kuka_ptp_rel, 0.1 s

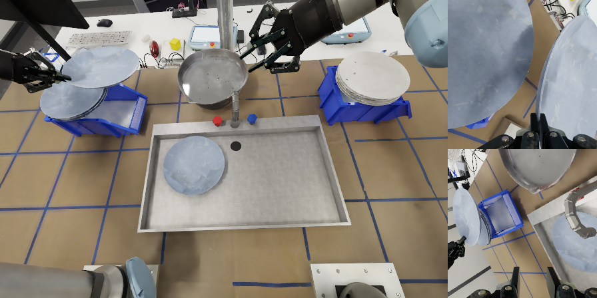R joints 88 -84 89 -103 -41 30, 569 -58 402, 11 75 -66, -44 -56 -71, 31. L joints -53 -108 -84 -77 51 -4, 674 510 291, 39 -50 -77, 52 -58 63, 5. Camera 227 -10 687, 41 4 -91, -2 -100 -6

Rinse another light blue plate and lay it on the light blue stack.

L: PTP_REL {A1 2.19, A2 -1.67, A3 1.57, A4 -1.85, A5 -0.62, A6 3.70}
L: GRIP(0.3)
